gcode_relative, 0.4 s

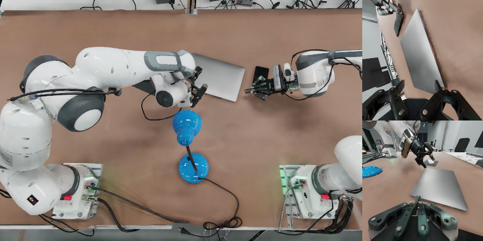R 434 -277 50, 3 87 -50, 100 -3 1, 0. L 500 -16 66, 63 -38 -68, -49 48 -73, 85. Camera -48 40 1036, 32 1 -95, 0 -100 -2

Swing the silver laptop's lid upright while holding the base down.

T1 G91 G1 X42.4 Y22.5 Z9.1 A-2.9 B0.7 C-2.4 S0.0
T2 G91 G1 X-4.2 Y9.2 Z-2.7 A-5.0 B3.1 C7.0 S84.3
